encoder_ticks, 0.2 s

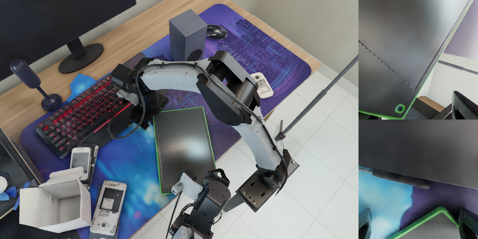R joints 19 128 97 -58 -2 4, 401 -85 14, 0 3 -100, 27 -96 -3, 82. L joints -76 91 21 30 -6 -96, 102 -101 17, 29 -70 -65, 25 -60 76, 66. Camera 53 90 766, 33 -29 -90, -66 -75 0
2268,3506,3152,1385,2029,2089,82,1182,3088,2282,2389,1978,960,66

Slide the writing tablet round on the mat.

2312,3503,3154,1379,2017,2110,82,1150,3132,2330,2408,1955,949,66
